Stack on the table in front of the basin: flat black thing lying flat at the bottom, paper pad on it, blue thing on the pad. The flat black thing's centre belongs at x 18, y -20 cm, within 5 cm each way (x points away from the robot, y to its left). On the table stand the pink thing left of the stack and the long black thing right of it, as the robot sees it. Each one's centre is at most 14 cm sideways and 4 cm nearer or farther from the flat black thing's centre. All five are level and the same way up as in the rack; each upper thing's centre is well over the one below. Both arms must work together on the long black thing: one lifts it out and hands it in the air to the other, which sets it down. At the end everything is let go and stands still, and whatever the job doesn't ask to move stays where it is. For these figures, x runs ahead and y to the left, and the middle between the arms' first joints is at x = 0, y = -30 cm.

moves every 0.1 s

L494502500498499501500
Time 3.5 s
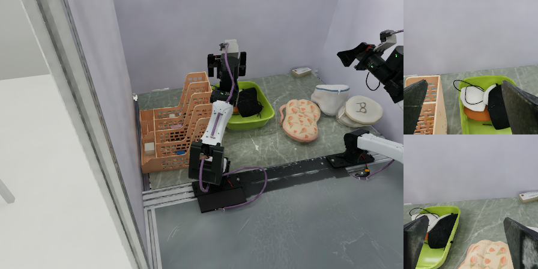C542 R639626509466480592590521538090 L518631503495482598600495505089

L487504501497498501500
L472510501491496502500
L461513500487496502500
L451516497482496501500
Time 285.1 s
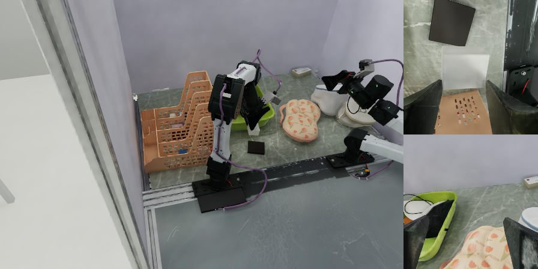C542 R633655512466480592590521538090 L550699478536591480513474404052

L528551506498519488490
L521542507501513490490
L518535508502509492490
L515526506502506493490
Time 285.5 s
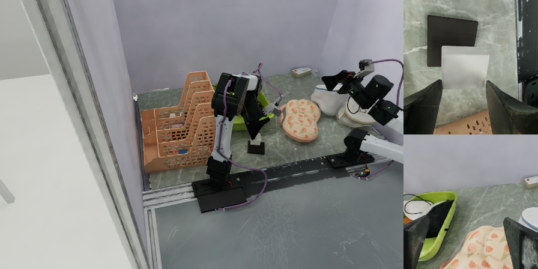C542 R633655512466480592590521538090 L553712478538589475501472404052

L513519505502504494490
L512512504501503494490
L511507503500503495490
L510504502499503495490
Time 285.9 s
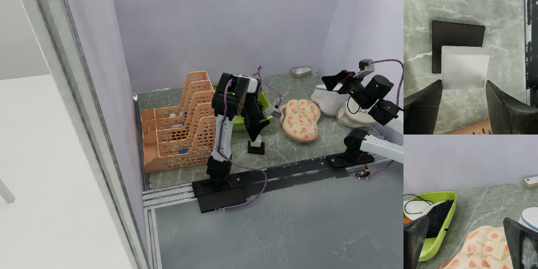C542 R633655512466480592590521538090 L554715480539589476500474403052

L509504501499503496490
L509504500499503496490
L508503500499503496490
L507503500499502497490
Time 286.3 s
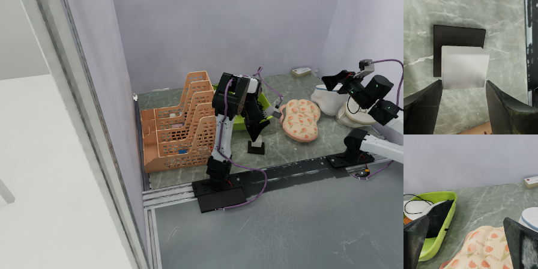C542 R633655512466480592590521538090 L555715480540588475498474403052

L505502499
L503500500
hold
hold
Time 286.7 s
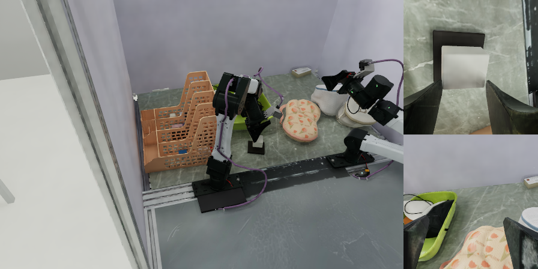C542 R633655512466480592590521538090 L556716480542587475497473404052

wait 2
L498502501
L496504503500499500490
L496508502
L496512502
L496514500
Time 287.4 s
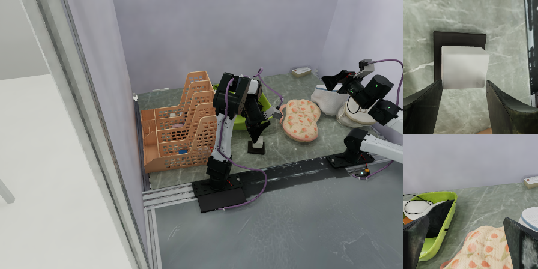C542 R633655512466480592590521538090 L556717480542587474496474404052

L497514501
L497511502
L498508502
L497505502
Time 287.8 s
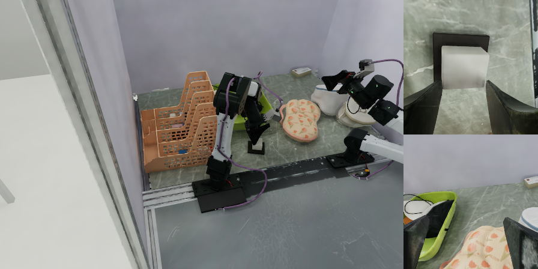C542 R633655512466480592590521538090 L556720480542587474496474404052

L497504501
L497503500499498501517
L496503500499498501517
L496503499499498501515
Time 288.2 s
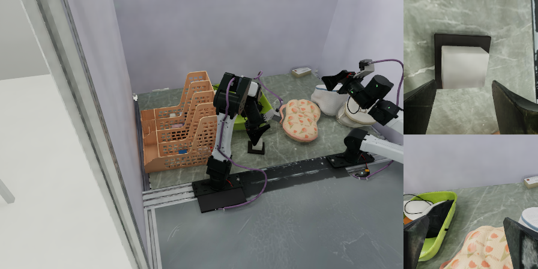C542 R633655512466480592590521538090 L557720480542587475496474403067

L496503499
L497502500
L498500501
hold
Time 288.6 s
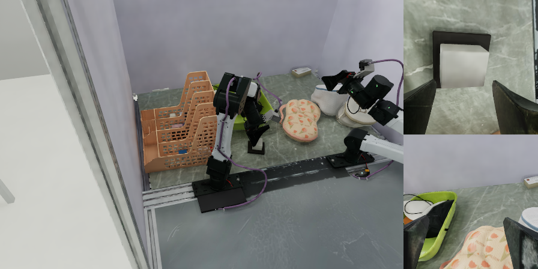C542 R633655512466480592590521538090 L556721480542587475497473404067

hold
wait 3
L500494501
L500488501
L500476501
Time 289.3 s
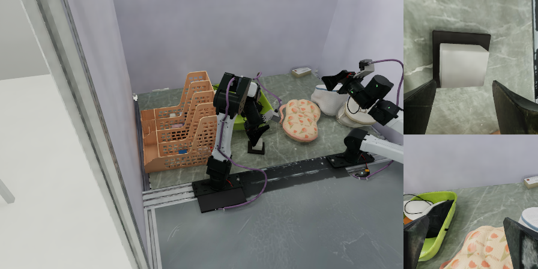C542 R633655512466480592590521538090 L556721480542587474497473404067

L500464501
L495446499500494500500
L489434495499488500500
L479423487498478500500
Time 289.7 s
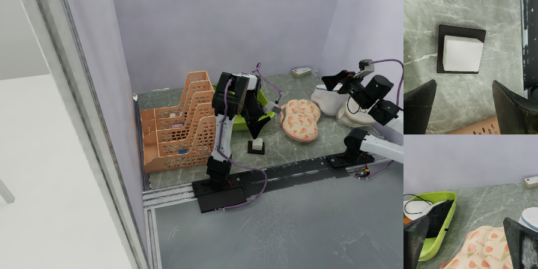C542 R633655512466480592590521538090 L555709482543587478504474404067

L473418481497471500500
L468423474496466500500
L467428471496464500500
L466436471498463499500
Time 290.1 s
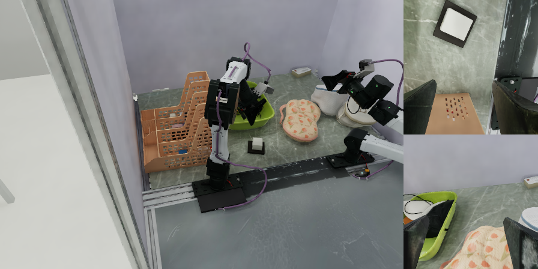C542 R633655512466480592590521538090 L546687478549587494535475410067

L465440473500463499500
L462445477504464499495
L460449480507465500495
L456457484510465502493
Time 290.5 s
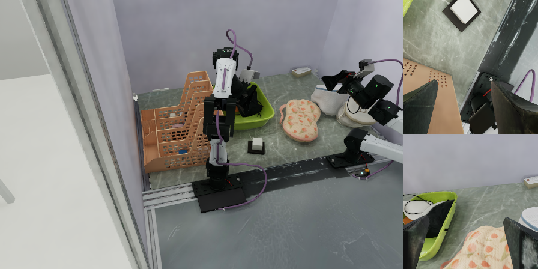C542 R633655512466480592590521538090 L534670473550585518565477427063

L453462486512466504500
L448469490513466505495
L444473493513467507500
L438481495510467507495
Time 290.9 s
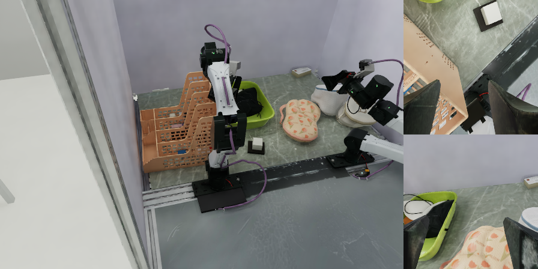C542 R633655512466480592590521538090 L519660471538581545587485454057

L432488495507468509500
L427500495503471508500
L428507496501476507500
L430523498499481501500
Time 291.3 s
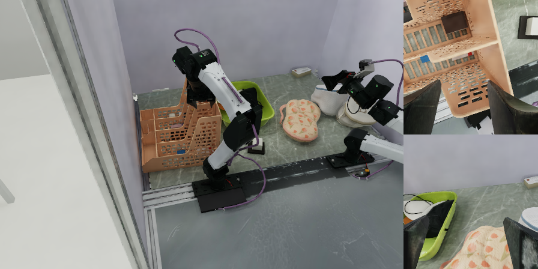C542 R633655512466480592590521538090 L495661468513582556599489492055

L434537500498485496500
L443554503501488494500
L450562507505490496500
L463562510509492500500
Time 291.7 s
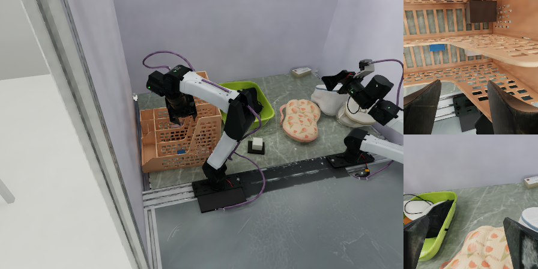C542 R633655512466480592590521538090 L480680465513583554596476514055

L470559512512493503500
L476548514512495506500
L481538514512495508500
L483521514511497509500
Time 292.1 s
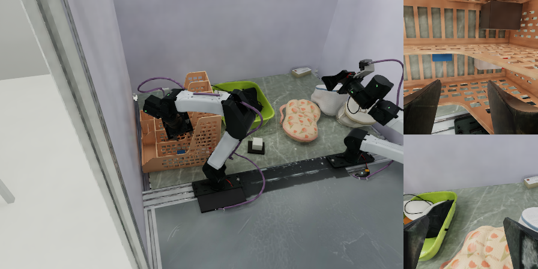C542 R633655512466480592590521538090 L476699466512580559594472520055

L486511512510497509500
L488501510508498507500
L491497508506499506500
L494494507505500505500
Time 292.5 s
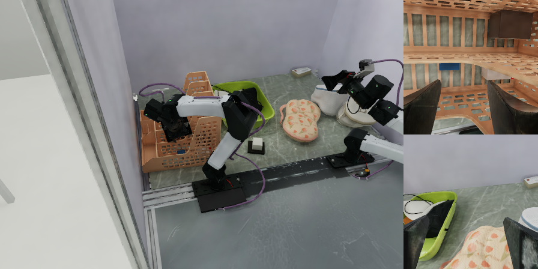C542 R633655512466480592590521538090 L474702467507578562594474521055

L496495505504501504500
L497495504503501503500
L498495504503501503500
L498496503502501503500
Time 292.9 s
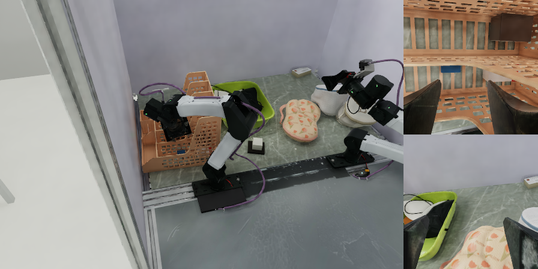C542 R633655512466480592590521538090 L473701468506577564595475520055

L498497502502501503500
hold
hold
hold
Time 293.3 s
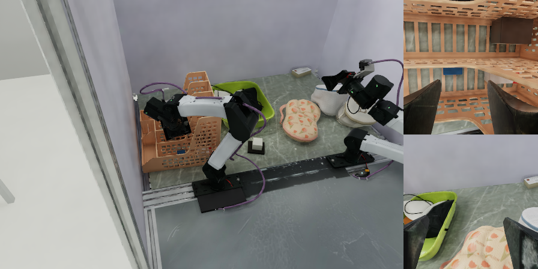C542 R633655512466480592590521538090 L473700469505576565595477520055

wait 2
L500503499
L499504499
L497509498
L494512498500502500500
L493520498
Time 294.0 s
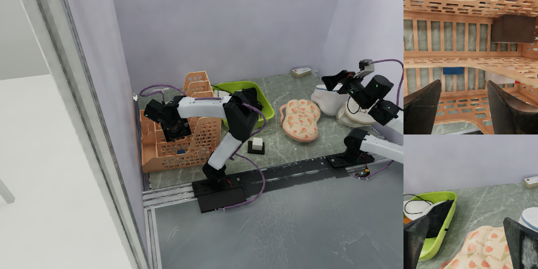C542 R633655512466480592590521538090 L473702468505576565595477520055

L493525498
L496532500
L497534502500503502500
L496525503501502503500
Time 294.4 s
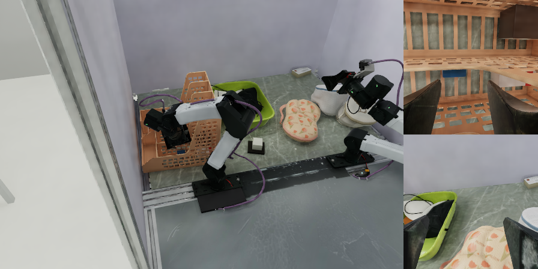C542 R633655512466480592590521538090 L473712467508576564595474519055

L494522504501502503500
L492519505501502504500
L494518504501502503500
L496518503
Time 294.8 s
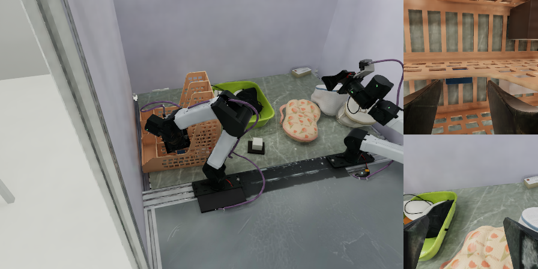C542 R633655512466480592590521538090 L472718467507576565595476518055

L496515503
L496513503
L497511503
L498509503
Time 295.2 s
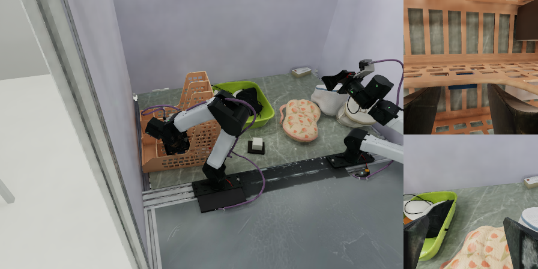C542 R633655512466480592590521538090 L472722468506576565596477518055

L498510502
L499510502
L500510501
L500508501
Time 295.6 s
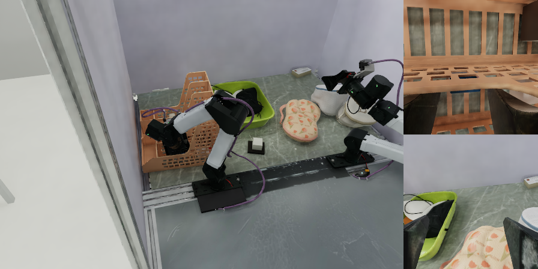C542 R633655512466480592590521538090 L472724468506576565596477518055

L500505501
L500504501
L501503501
L501503501
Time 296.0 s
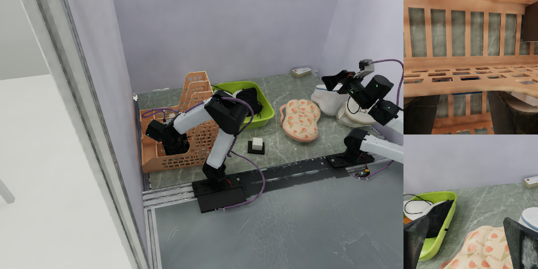C542 R633655512466480592590521538090 L471725468505576565596478518055

L502503501
L502502501
hold
hold
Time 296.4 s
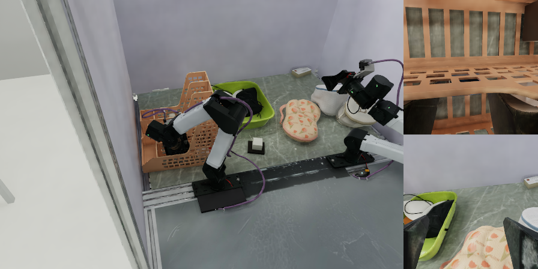C542 R633655512466480592590521538090 L472725468506576565596477517055

hold
hold
hold
L500500499500500500460
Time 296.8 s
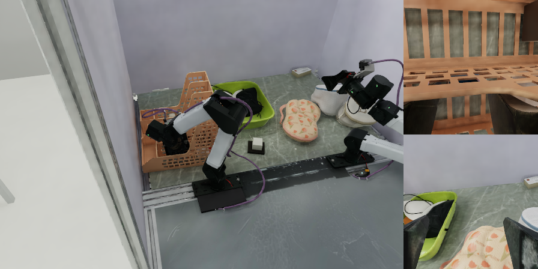C542 R633655512466480592590521538090 L472725468506576565596478517050

L500500499500500500460
L500500499500500500460
L500500499499499499462
L500500499499499499462
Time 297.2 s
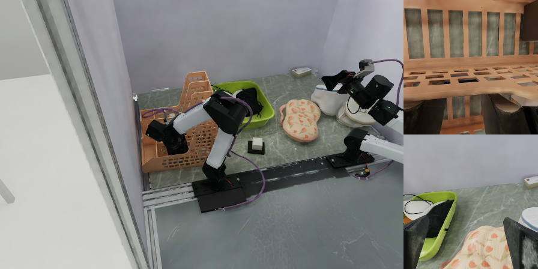C542 R633655512466480592590521538090 L472725468506576565596478517039

L500500499499499499462
L499498499
L498496498500498499490
L499491497
L499486496
L499478496
L496470497
L494461498
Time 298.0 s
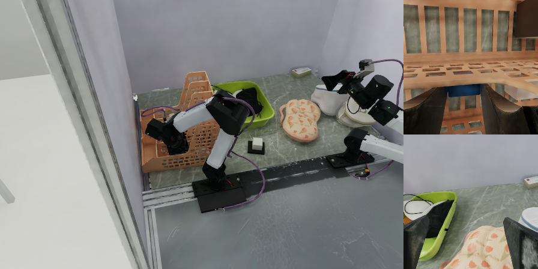C542 R633655512466480592590521538090 L472721467507576564595476517039

L496457498
L499454497
L501453496
L502457496
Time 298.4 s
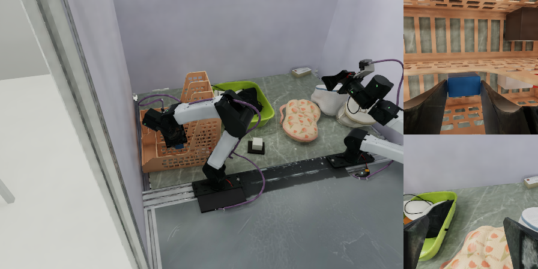C542 R633655512466480592590521538090 L470709468506576565596478517039

L504463496
L505473496
L505479496
L502484497
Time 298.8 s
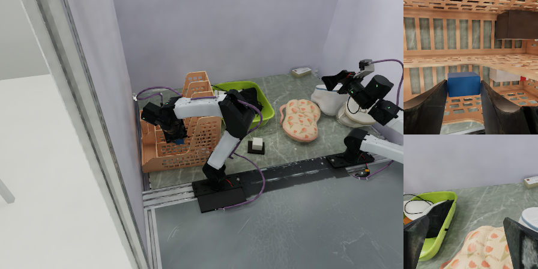C542 R633655512466480592590521538090 L472703467507576564595476517039

L500487498
L498488499
L498489500502499502490
L497489500502499503490
L496489500502499503490
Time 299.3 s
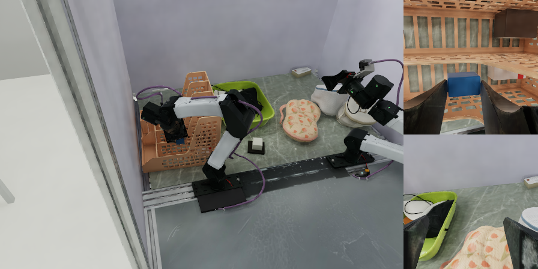C542 R633655512466480592590521538090 L472702467507577564595476518039

L497490501502500503490
L498494501
hold
hold
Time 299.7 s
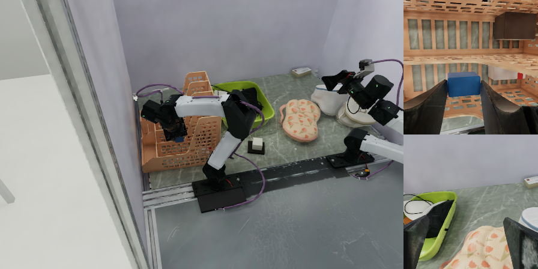C542 R633655512466480592590521538090 L471700467506576565596477518039

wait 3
L500496502
L500491504500500502490
L497475509501499505490
L495461513501498508490
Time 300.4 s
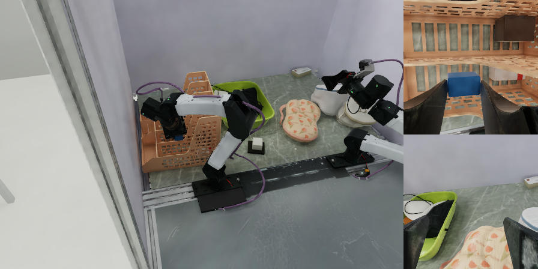C542 R633655512466480592590521538090 L470696468504575566597480517039

L494443518502496512490
L493433518502494514490
L496428517502492515490
L498427516503490514490
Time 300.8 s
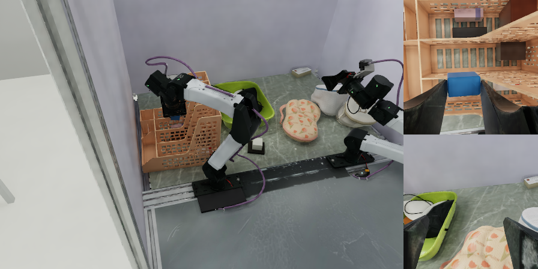C542 R633655512466480592590521538090 L469673476491569572599497515039

L507430516504490512490
L514432516505490510490
L529441518505492506490
L540447519506494503490
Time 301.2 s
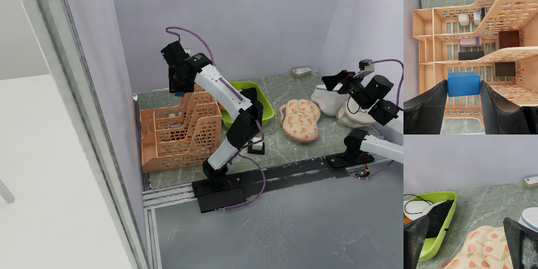C542 R633655512466480592590521538090 L476650483484561577599508514039

L553464517505498497490
L559475514505500494490
L563489510503502490490
L566497509502503488490
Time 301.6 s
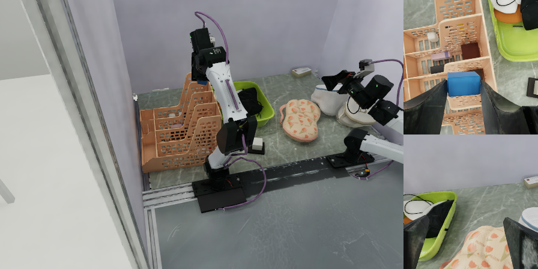C542 R633655512466480592590521538090 L500642488498558581600503500039

L565509507499502488490
L564519506497502487490
L558535506494499489490
L554543509493497490490
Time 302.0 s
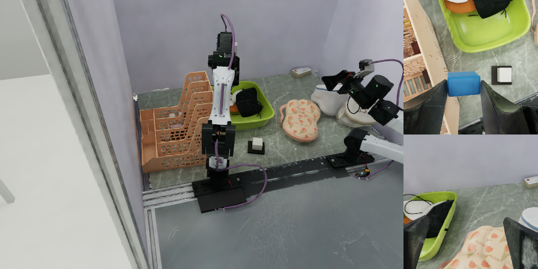C542 R633655512466480592590521538090 L524650486517564575598492484039

L550549511494496492490
L548551512495495493490
L545554511496493494490
L546554510497493495490
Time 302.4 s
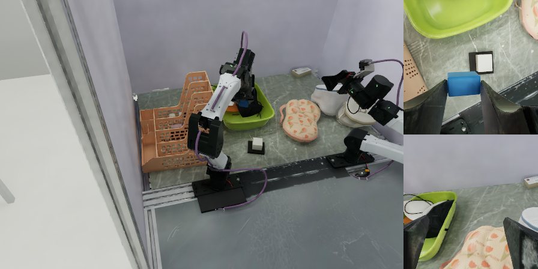C542 R633655512466480592590521538090 L541669484525573564597485479039

L544557508498492495490
L543560508498492495490
L537560507499491496490
L533557508501491496490
